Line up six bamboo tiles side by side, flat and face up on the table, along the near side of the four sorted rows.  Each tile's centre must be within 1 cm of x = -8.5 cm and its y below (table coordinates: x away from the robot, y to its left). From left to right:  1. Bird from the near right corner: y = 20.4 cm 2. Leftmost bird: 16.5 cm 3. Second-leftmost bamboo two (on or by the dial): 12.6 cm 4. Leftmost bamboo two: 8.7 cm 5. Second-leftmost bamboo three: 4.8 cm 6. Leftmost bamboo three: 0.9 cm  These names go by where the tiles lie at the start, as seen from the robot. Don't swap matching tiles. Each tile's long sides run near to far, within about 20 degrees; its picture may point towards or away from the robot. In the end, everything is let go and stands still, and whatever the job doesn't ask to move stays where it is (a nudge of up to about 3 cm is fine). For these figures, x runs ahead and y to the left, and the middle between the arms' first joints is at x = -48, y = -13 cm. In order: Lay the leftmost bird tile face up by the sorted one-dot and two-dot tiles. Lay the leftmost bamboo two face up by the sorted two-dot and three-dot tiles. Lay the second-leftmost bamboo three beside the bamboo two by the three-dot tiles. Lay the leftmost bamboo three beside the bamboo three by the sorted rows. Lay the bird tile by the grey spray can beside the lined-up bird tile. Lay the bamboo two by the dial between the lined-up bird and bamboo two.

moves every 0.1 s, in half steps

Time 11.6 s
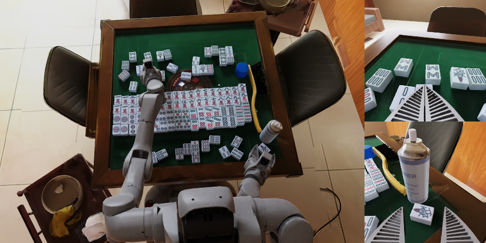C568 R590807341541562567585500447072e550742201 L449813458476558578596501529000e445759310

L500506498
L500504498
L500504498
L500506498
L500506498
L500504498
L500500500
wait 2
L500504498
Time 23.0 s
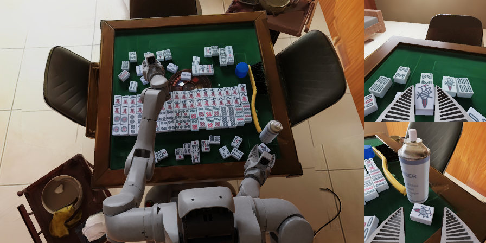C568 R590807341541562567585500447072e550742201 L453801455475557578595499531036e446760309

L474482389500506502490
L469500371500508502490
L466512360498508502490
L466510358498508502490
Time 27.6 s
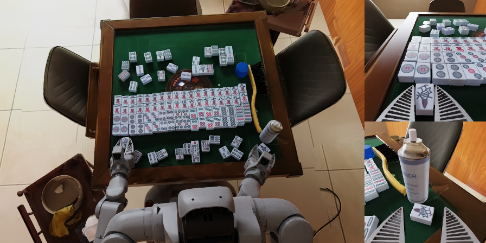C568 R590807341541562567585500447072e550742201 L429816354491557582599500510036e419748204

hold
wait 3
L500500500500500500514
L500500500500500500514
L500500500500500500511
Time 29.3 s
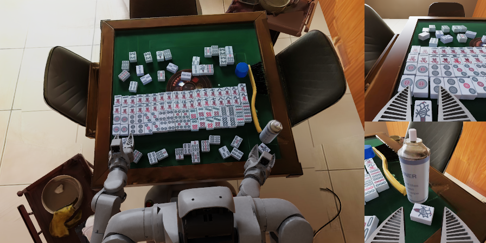C568 R590807341541562567585500447072e550742201 L429806358491558581599500511051e419751208

L516462636504498500505
L513468644
L511476644
L511478644502498500500
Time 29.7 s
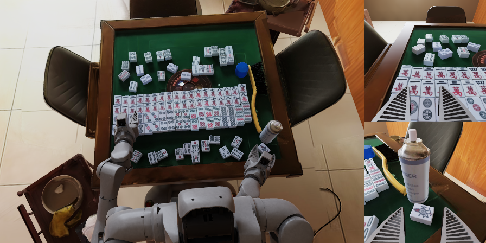C568 R590807341541562567585500447072e550742201 L433802388490558581599501512054e420769243

L511482644
L513482644502498500500e497500648
L510488641e496484640
L508488641504496500500
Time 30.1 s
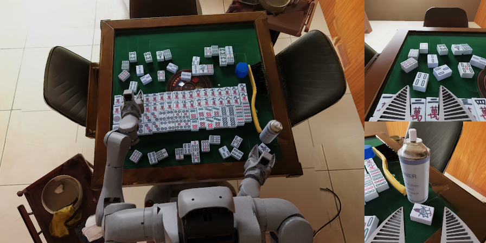C568 R590807341541562567585500447072e550742201 L437803415489558581599501512054e421770271

L506498641
L512506640
L509510623502496498500
L508510609
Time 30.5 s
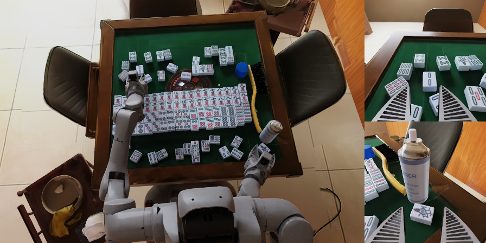C568 R590807341541562567585500447072e550742201 L439807440488558581599501514054e424764292

L509508579
L505502553
L504500524
L503496508
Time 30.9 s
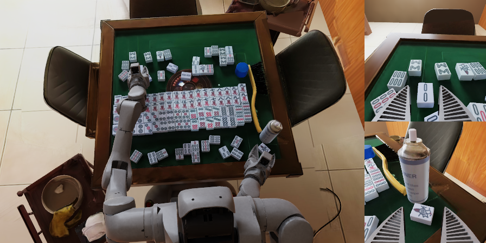C568 R590807341541562566585500447072e550742201 L440808449487557581599501515054e426760300

L502496502
hold
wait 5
L500506502
L502510504
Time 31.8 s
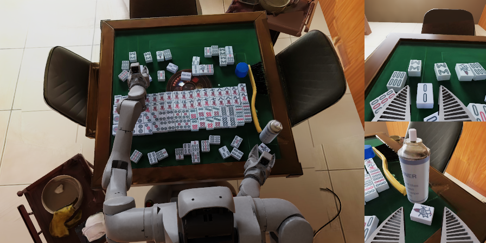C568 R590807341541562566585500447072e550742201 L440808449488557581599500515054e426760301

L502510504
L502508504
L500510504
L499510506
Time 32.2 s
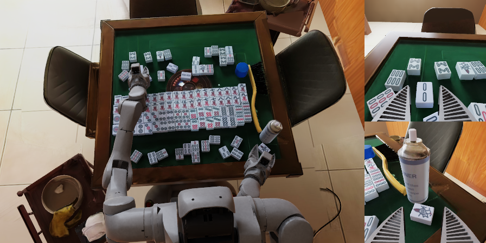C568 R590807341541562566585500447072e550742201 L440811450488557581599500515054e426760301

L500506504
L501504506
L501506508
L499506508
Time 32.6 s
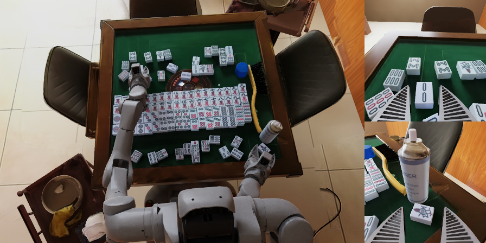C568 R590807341541562566585500447072e550742201 L440812451488557581599500515054e427759302

L499506508
L499506510
L499506510
L499506510
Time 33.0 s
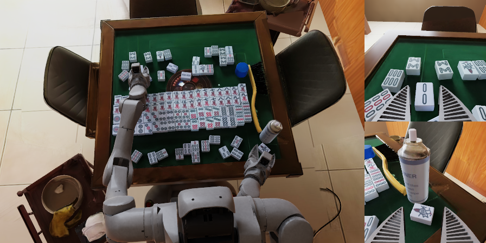C568 R590807341541562566585500447072e550742201 L440814453488557581599500515054e427758303

L501506508
L501506508
L499504508
L499504508
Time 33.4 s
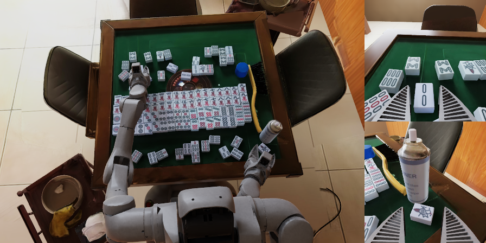C568 R590807341541562566585500447072e550742201 L440815454488557581599500515054e427758304

L499504510
L499506510
L499504512
L499502508
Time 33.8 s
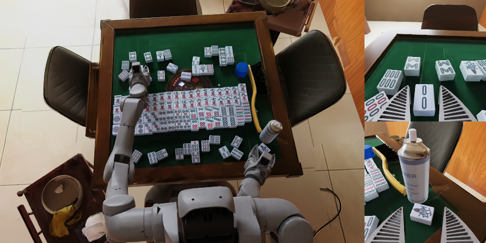C568 R590807341541562566585500447072e550742201 L439816456488557581599500515054e428757306

L499500506500502500469
L502500502500502500469
L498500500500500502486
L498500500500500502489
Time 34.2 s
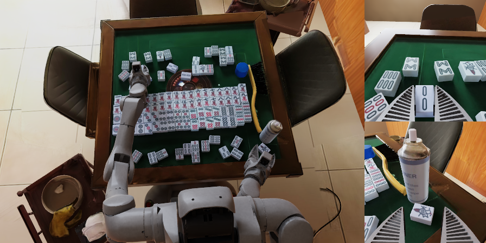C568 R590807341541562566585500447072e550742201 L440816456488557581599500514036e428756306

L498500500500500500489
L498500500500500500489
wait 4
L498486500
L498474500
L500444498
L501422494
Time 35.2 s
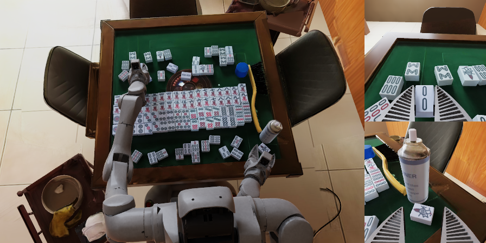C568 R590807341541562566585500447072e550742201 L439809456488558581599500514036e427757305

L507430448
L513450401
L518488365
L519504355498504502490
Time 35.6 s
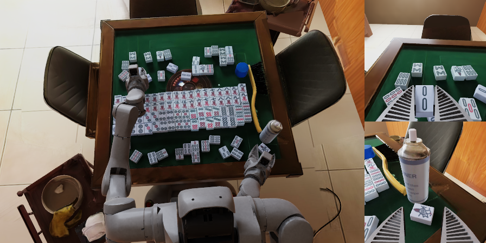C568 R590807341541562566585500447072e550742201 L441798441488556582599500515036e425763295

L519512351
L517512351498504500490
L519514351
L517514349
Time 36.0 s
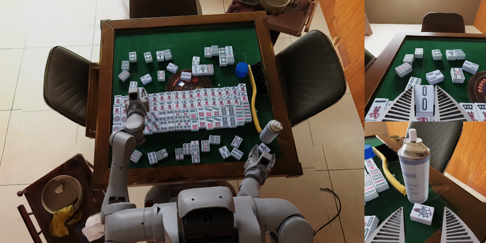C568 R590807341541562566585500447072e550742201 L443798409489556582599500513036e424772267

L519516349496504500490
L519518351e479486354
L517528351e470464345
L513532353498502502490
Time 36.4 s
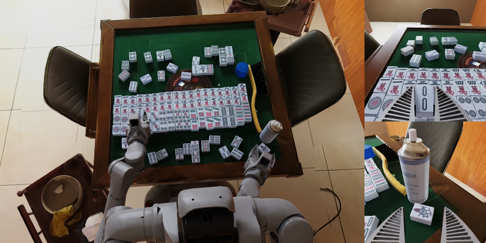C568 R590807341541562566585500447072e550742201 L447801381491557582599500511036e421769239

L512538365
L515540377498504500490
L512532409
L510526437e498454438
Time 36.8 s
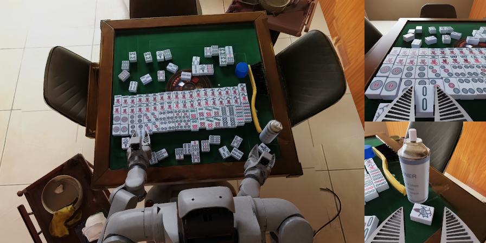C568 R590807341541562566585500447072e550742201 L448807360492557582600501509036e416757217

L503510470e505480468
L503504488
hold
L500496500
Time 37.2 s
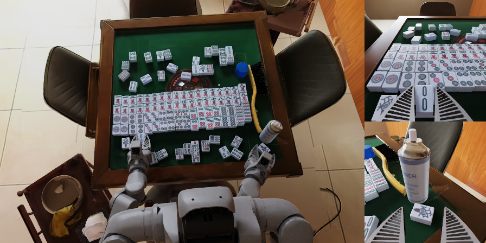C568 R590807341541562566585500447072e550742201 L449808357492558581600501509036e417754213

L500496500
L500496500
L500496500
L502496502
L500496502
hold
L500502500
L500508500
L500512500
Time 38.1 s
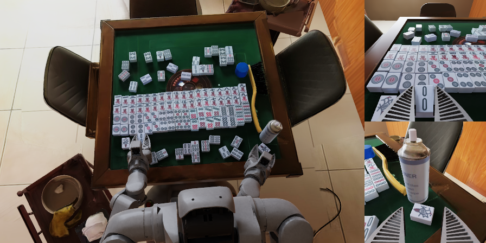C568 R590807341541562566585500447072e550742201 L449808358492557582600500509036e417754213

L500512500
L500512500
L500512500
L500514500
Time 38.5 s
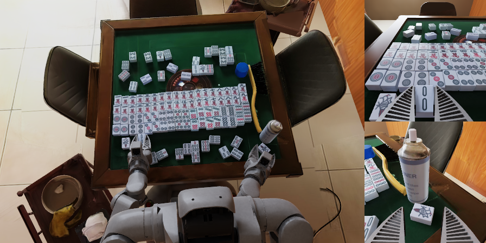C568 R590807341541562566585500447072e550742201 L449810358492557582600500509036e417754213

L500514500
L498514500
L498514498
L500514498
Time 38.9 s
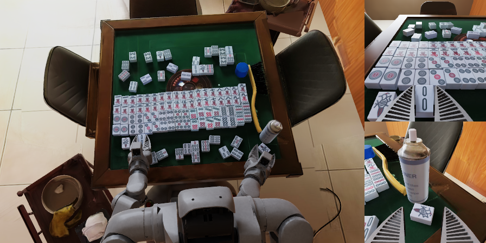C568 R590807341541562566585500447072e550742201 L449812358492557582600500509036e417754213

L500514498
L500514500
L500514500
L500514500
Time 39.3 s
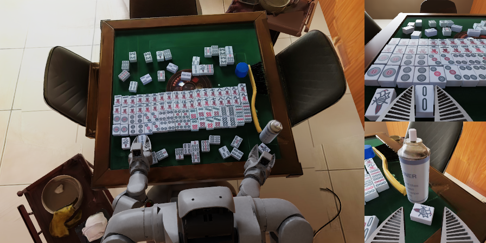C568 R590807341541562566585500447072e550742201 L449815358492557582600500509036e417754213

L498512500
L498506500
L500504500
hold
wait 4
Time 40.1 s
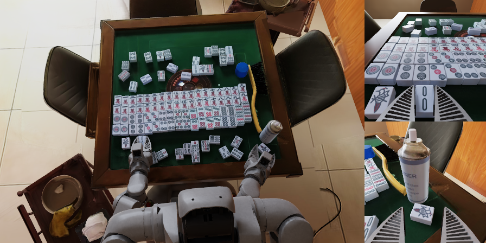C568 R590807341541562566585500447072e550742201 L449816358492557582600500509036e417754213

hold
L500500500500500500515
L500500500500500500515
L500500500500500500511
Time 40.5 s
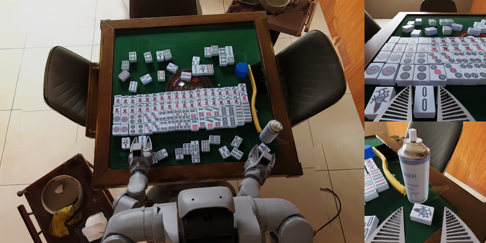C568 R590807341541562566585500447072e550742201 L449816358492557582600500509047e417754213

hold
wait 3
L500488500
L500478500
L502454502
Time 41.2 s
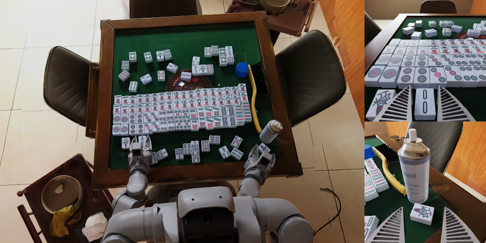C568 R590807341541562566585500447072e550742201 L448813358492557582600501509048e416755215

L505434507
L521440552500510500518
L534456595498518500518
L535464624500520500510
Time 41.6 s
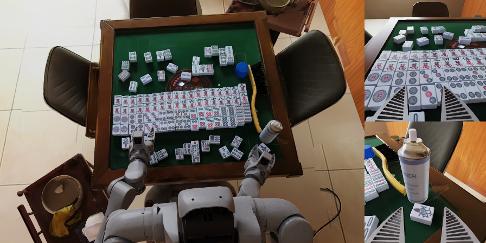C568 R590807341541562566585500447072e550742201 L453804369499559581600500501064e417762228

L534470634502520500500
L538478634502522500500
L538480634500522502500
L537484632500522502500
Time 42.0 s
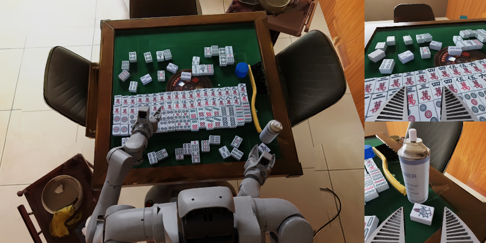C568 R590807341541562566585500447072e550742201 L462802395512560579599500485065e414767258

L536482634500522500500e459452647
L530486633500522502500e459438641
L522482638502520502500
L524486639502518502500
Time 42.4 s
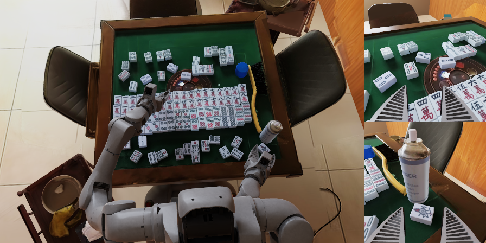C568 R590807341541562566585500447072e550742201 L471803416524561575595499470065e409758283

L526492637502518502500
L526496633502518500500
L525500631502516500500
L523500608502512500500
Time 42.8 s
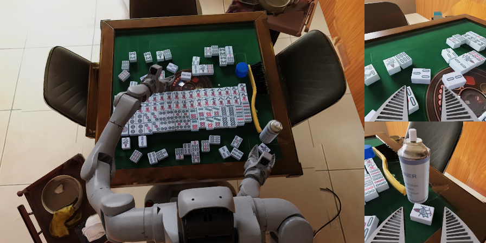C568 R590807341541562566585500447072e550742201 L478808443534563570590500456065e414744307

L522496590502510498500
L517496560502508498500
L513492537
L509494517
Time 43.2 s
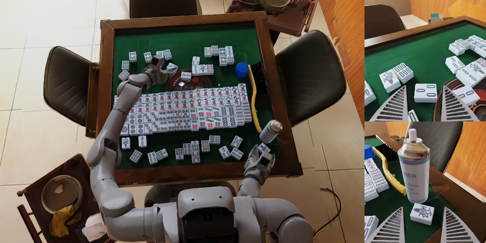C568 R590807341541562566585500447072e550742201 L480808454537562569588501453065e419738317

L508496505
L504498500
L504500500
L504500500
L504500498
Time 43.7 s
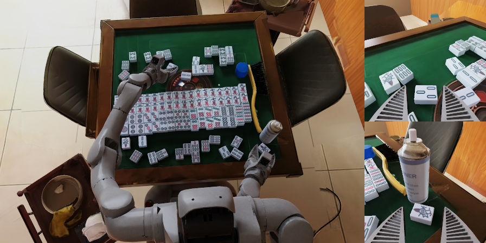C568 R590807341541562566585500447072e550742201 L480808454537562569588500453065e420738318

L506500499
L504500498
L504500500
L504500500
L504500498
L506498499
L504498498
L504500498
L504500498
L504498498
L504498498
L506500499
L506500499
hold
hold
L504500498
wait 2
L502504500
L502508502
L502512502
L502512502
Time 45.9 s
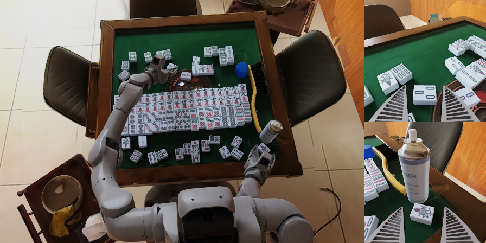C568 R590807341541562566585500447072e550742201 L481809454537562569588500452065e421738318

L502512502
L502512504
L504512504
L503510506
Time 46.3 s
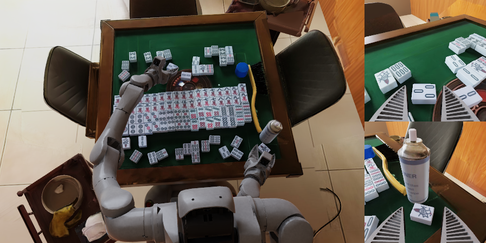C568 R590807341541562566585500447072e550742201 L482812455537562569588500452065e422738319

L503508506
L503508508
L503508508
L503508508
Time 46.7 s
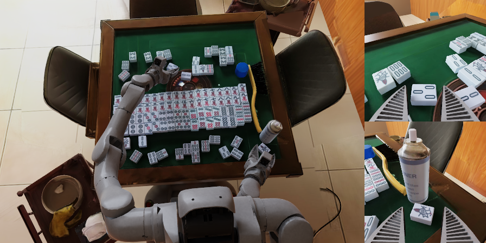C568 R590807341541562566585500447072e550742201 L482814456537562569588500452065e424738320

L503508506
L503506506500502500500
L503506506
L501504510
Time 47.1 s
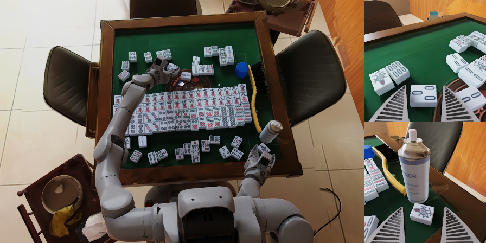C568 R590807341541562566585500447072e550742201 L483815457538562569588500452065e426737321

L503506510
L503504508
L502502504500500500473
L500500502500500500473
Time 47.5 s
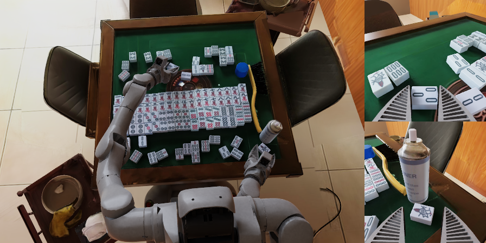C568 R590807341541562566585500447072e550742201 L484816458538562569588500452051e427736322

L500500502500500500488
L500500502502500500488
L500500502502500500488
hold
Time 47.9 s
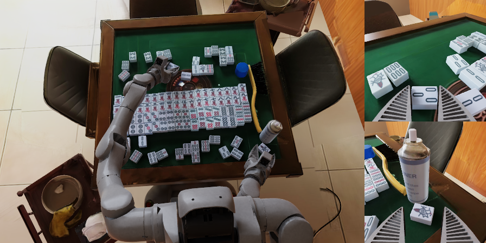C568 R590807341541562566585500447072e550742201 L484816459538562569588500452050e427736322

hold
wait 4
L498490500
L498478500
L498452496
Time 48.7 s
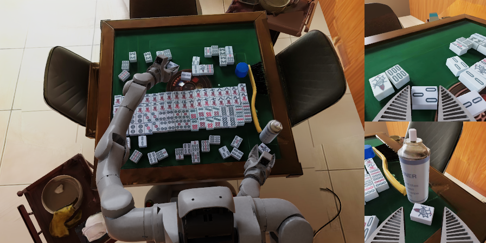C568 R590807341541562566585500447072e550742201 L484814459538561570587501452050e427736322

L498432496
L490434457498512500490
L481442418498524500490
L464474386498530500490
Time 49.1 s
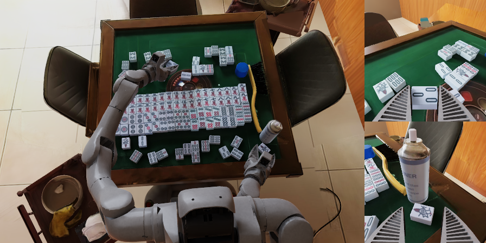C568 R590807341541562566585500447072e550742201 L483799448546561565581500442050e414734315

L457498372498532502490
L458506366500532502490
L460502368500534500490e427488413
L460506366498536502490e439482420
